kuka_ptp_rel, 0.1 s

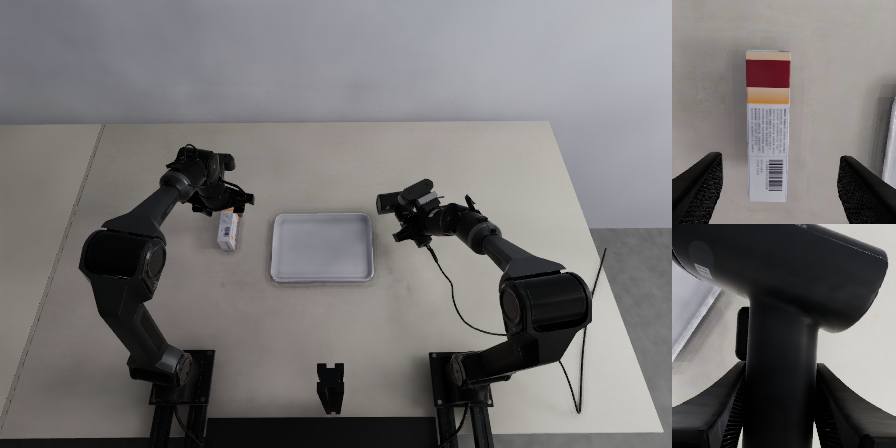R joints 9 91 -45 22 23 -39, 345 -212 98, 43 26 -86, 50 -87 -1, 36. L joints -11 108 -75 1 59 -10, 366 242 115, 10 1 -99, -2 -100 -1, 67. Camera -116 -29 956, 47 0 -88, 0 -100 0

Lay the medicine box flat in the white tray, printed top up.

R: GRIP(25.4)
L: PTP_REL {A1 0.46, A2 0.39, A3 -0.41, A4 -0.08, A5 0.18, A6 0.73}
L: GRIP(67.6)
